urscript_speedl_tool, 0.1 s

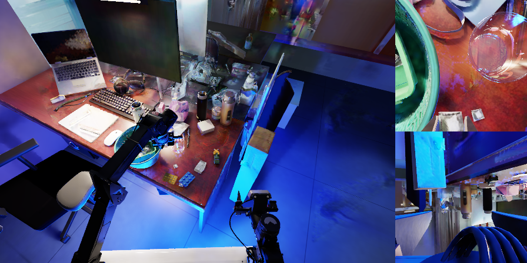R 223 751 303, -4 27 96, -100 -4 -3, 88. L -148 700 521, -5 93 37, 99 0 12, 19. Camera 839, 1 76 65, 100 -1 0

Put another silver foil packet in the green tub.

speedl(in_tool([0.000, 0.000, 0.000, 0.00, 0.00, 0.00]), a=5) # right
rq_move(0) # right
speedl(in_tool([0.069, -0.261, 0.032, 0.05, -0.12, -0.06]), a=5) # left
rq_move(220) # left
